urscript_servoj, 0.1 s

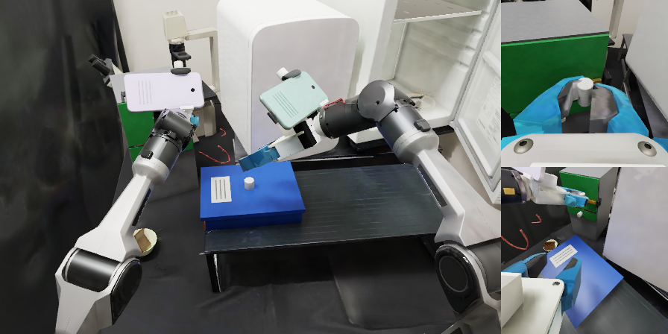R joints 13 83 -92 35 61 96, 386 -47 299, 56 58 -59, 72 -70 -1, 52. L joints -24 114 -122 36 49 99, 600 128 284, 93 3 -38, 3 -100 1, 14. Camera -219 32 744, 79 -9 -61, -12 -99 -1
servoj([0.2337, 1.4456, -1.6044, 0.6126, 1.0711, 1.6722]) # right
rq_move(157) # right
servoj([-0.4157, 1.9906, -2.1351, 0.6338, 0.8551, 1.7263]) # left
rq_move(229) # left

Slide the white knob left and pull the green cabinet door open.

rq_move(156) # right
servoj([-0.4321, 1.9617, -2.0922, 0.6733, 0.8671, 1.6859]) # left
rq_move(238) # left
